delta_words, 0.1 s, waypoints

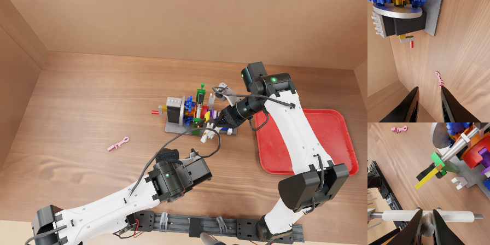R 130 645 278, -57 82 -8, 62 49 61, 13. L -51 675 178, -20 72 67, 7 69 -72, 27. Camera 868, 1 92 40, 100 -2 0

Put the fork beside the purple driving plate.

R right 9 away 13 tipaway 8 ccw 9 tipright 2 close 13 L left 30 down 24 away 4 tipnear 4 ccw 11 tipright 6 open 1
